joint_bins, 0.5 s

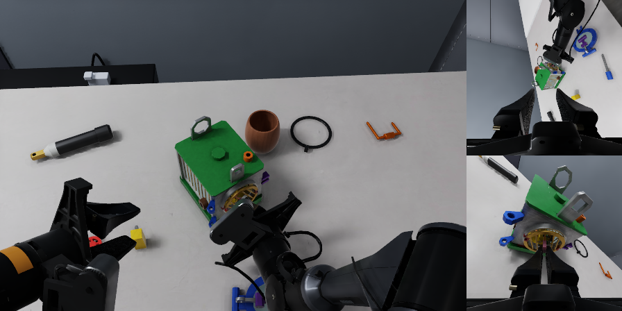R joints 61 115 -42 50 -49 -51, 348 -34 64, 87 22 -44, 44 -75 50, 6. L joints -34 51 -43 -27 38 111, 217 134 268, 60 -59 -54, -51 24 -83, 40. Camera -8 16 719, 59 -4 -81, -6 -100 0

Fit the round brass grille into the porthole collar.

127 129 125 128 130 126 0 128 128 128 128 128 128 104
